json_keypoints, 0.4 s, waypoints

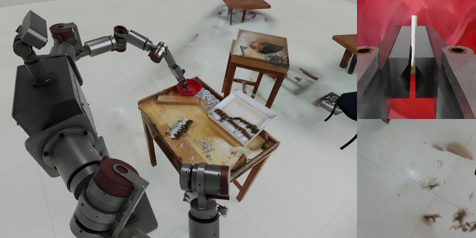R 312 -474 150, 28 -1 -96, 61 -77 19, 82. L 646 328 56, 42 -7 -91, 14 -98 14, 3. Camera 96 -659 917, 31 61 -73, 89 -45 0
{"right": {"points": [278.3, -472.8, 264.8, 280.9, -434.5, 140.2, 343.4, -513.1, 159.2]}, "left": {"points": [596.5, 336.9, 165.1, 647.8, 317.2, 57.8, 644.8, 339.3, 54.6]}}

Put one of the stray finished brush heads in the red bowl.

{"right": {"points": [278.3, -472.9, 264.9, 280.9, -434.7, 140.3, 343.4, -513.3, 159.4]}, "left": {"points": [596.7, 334.9, 167.7, 649.0, 307.9, 61.8, 644.8, 341.2, 56.6]}}
